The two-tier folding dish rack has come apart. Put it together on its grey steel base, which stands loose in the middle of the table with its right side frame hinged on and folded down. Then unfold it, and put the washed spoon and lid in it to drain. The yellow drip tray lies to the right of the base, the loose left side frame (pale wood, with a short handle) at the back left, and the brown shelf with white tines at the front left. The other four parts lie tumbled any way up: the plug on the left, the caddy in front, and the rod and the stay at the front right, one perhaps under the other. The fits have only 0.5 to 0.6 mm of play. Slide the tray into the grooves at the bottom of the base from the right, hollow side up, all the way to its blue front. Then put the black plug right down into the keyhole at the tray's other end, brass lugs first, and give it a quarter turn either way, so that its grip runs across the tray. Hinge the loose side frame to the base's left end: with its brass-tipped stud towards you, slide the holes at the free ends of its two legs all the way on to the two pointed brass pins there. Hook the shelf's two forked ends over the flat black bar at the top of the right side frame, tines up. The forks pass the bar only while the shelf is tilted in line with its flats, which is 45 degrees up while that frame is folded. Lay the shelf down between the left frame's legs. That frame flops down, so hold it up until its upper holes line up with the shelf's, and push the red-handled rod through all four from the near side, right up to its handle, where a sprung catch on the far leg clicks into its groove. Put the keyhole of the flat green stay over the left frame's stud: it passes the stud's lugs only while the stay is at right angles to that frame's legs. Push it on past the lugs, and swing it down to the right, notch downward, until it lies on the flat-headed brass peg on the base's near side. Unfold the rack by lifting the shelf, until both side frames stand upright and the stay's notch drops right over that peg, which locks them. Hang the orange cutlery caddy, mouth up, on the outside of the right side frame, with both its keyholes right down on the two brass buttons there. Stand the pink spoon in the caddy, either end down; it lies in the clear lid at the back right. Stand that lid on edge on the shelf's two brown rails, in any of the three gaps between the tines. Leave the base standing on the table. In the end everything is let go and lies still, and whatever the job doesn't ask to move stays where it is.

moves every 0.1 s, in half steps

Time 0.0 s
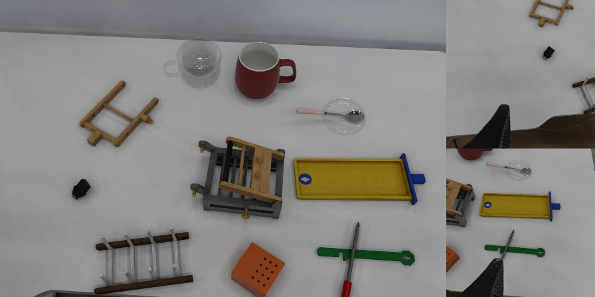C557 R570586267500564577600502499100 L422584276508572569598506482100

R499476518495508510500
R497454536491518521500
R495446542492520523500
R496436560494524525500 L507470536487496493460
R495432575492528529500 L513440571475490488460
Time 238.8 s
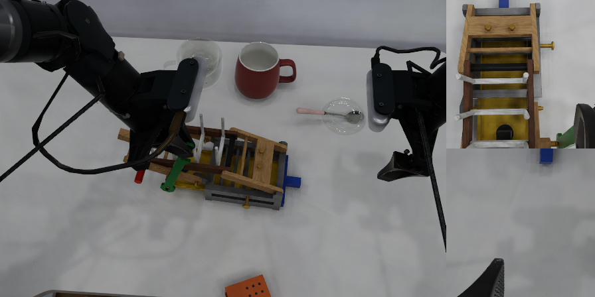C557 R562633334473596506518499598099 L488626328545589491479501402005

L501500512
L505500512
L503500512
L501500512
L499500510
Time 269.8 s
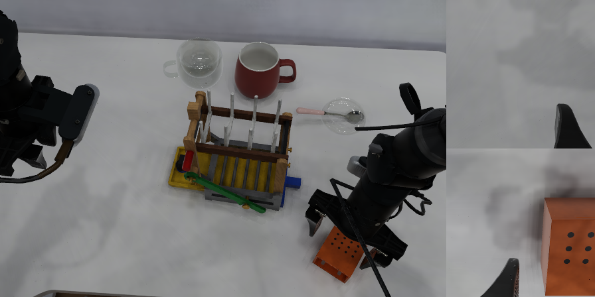C557 R544658306491599491577501436082 L436628329488599502480500402029

R516450521528526502500
R512466523534530502500
R508480522538528495500
R507486516537522489500
R504494506533514486500
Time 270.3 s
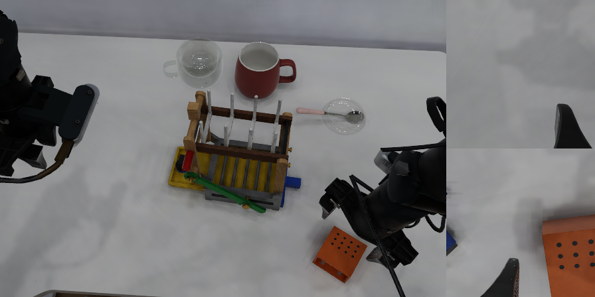C557 R547654309494599515565515426082 L436628329488599502480500402029

R508496497523510482500
R515500489522508474500
R525502480521502462500
R532504474523500456500
R530506472519494455500
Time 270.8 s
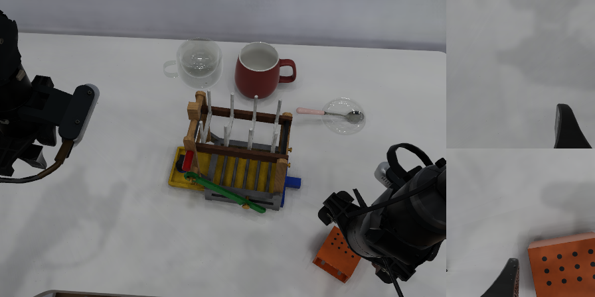C557 R549655307515594532565514426082 L436628329488599502480500402029

R526504476517492457500
R509504485517488459500
R497506490517486461500
R488504497516486469500
R484502503512488477500
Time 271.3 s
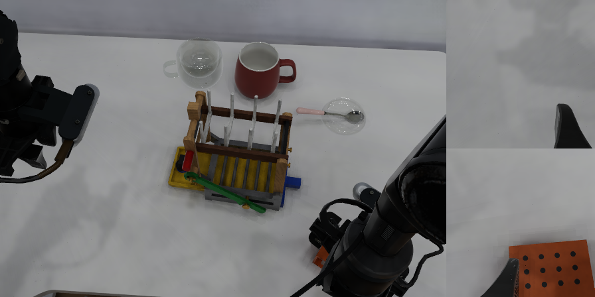C557 R550657304535583544574504433082 L436628329488599502480500402029

R484502507511490483500
R484502505509490485500
R484502505509490487500
R484502503509490487500
R488500503507494489500
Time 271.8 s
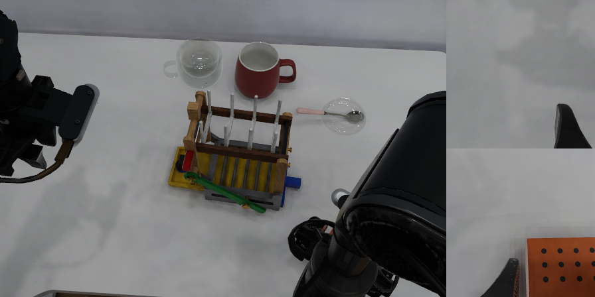C557 R546659305539577551578501438082 L436628329488599502480500402029

R494498502504496494500
hold
hold
hold
R509512511
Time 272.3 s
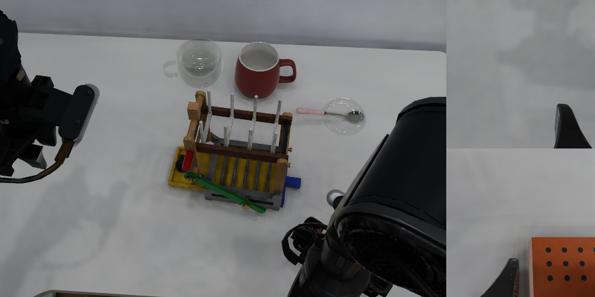C557 R546659305540576551579500438082 L436628329488599502480500402029

R514524521502500500500
R512526521
R510524521
R507522520
R507520518
